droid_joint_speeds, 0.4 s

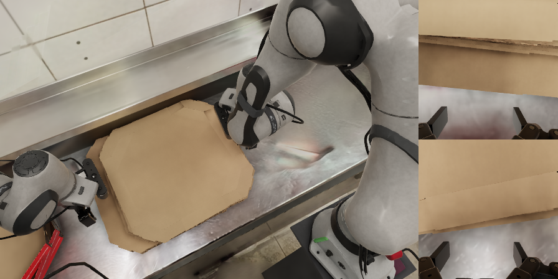R joints 8 33 -1 -146 0 179 -76, 417 -268 37, 1 -1 -100, 99 -15 1, 85. L joints 25 36 -16 -140 64 170 32, 418 289 38, 0 0 -100, -100 -9 0, 86. Camera 6 75 988, 42 -22 -88, -45 -89 0

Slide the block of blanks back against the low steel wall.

[0.15, 0.05, 0.01, 0.10, 0.03, -0.05, 0.07, 0.03, -0.06, 0.05, -0.02, 0.06, -0.01, -0.02, 0.01, 0.03]
